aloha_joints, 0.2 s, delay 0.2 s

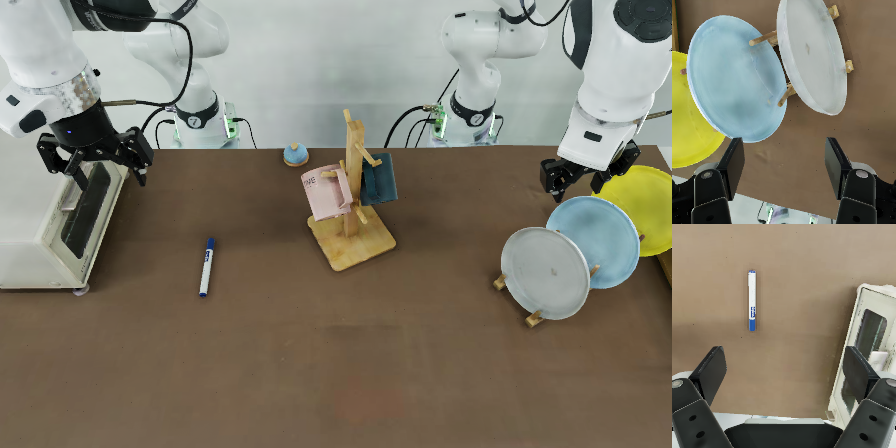R joints 5 -2 -3 -100 1 100 -2, 558 -374 315, 3 1 -100, 7 -100 -1, 88. L joints -6 5 -2 -95 12 94 -13, 563 390 286, -8 21 -97, 10 -97 -22, 61. Camera 1066 -35 892, -59 2 -81, 3 100 1
[-0.105, 0.092, -0.032, -1.663, 0.207, 1.636, -0.231, 0.69, 0.094, -0.033, -0.059, -1.744, 0.021, 1.737, -0.031, 1.00]

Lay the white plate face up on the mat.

[-0.200, 0.353, -0.033, -1.417, 0.412, 1.460, -0.534, 0.53, 0.094, -0.033, -0.059, -1.744, 0.021, 1.737, -0.031, 1.00]
